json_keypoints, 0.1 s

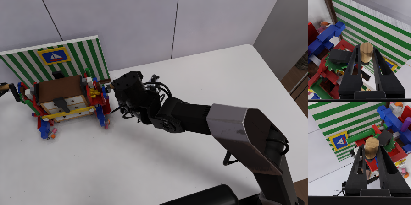R 443 49 165, 84 36 -41, -45 2 -89, 15. L 525 378 166, 73 -36 -57, 61 -3 79, 15. Camera 58 25 663, 51 -13 -85, -26 -97 0
{"right": {"points": [342.3, 5.6, 214.4, 450.5, 49.0, 180.8, 434.7, 49.6, 149.3]}, "left": {"points": [436.6, 421.7, 234.3, 535.2, 377.5, 179.4, 514.2, 378.4, 151.9]}}

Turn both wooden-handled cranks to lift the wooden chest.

{"right": {"points": [343.7, 6.7, 213.0, 448.8, 48.9, 172.3, 439.9, 49.2, 154.4]}, "left": {"points": [433.8, 421.0, 236.4, 528.3, 378.2, 175.4, 516.2, 378.7, 159.5]}}
